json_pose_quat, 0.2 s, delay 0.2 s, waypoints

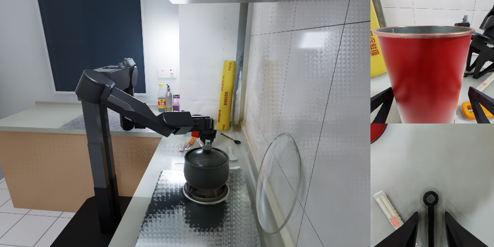R 509 157 13, 5 34 -94, 99 -14 0, 35. L 414 306 61, 97 -26 -2, -26 -97 0, 100. Camera 516 -1138 614, -11 93 -34, 99 11 0
{"right": {"position": [0.509, 0.157, 0.013], "rotation": [0.115, -0.744, -0.645, -0.132], "gripper": 0.035}, "left": {"position": [0.414, 0.306, 0.061], "rotation": [0.091, 0.709, -0.092, 0.693], "gripper": 0.100}}

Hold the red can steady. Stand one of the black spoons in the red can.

{"right": {"position": [0.507, 0.157, 0.011], "rotation": [0.108, -0.741, -0.650, -0.129]}, "left": {"position": [0.428, 0.305, 0.068], "rotation": [0.089, 0.703, -0.091, 0.700], "gripper": 0.099}}
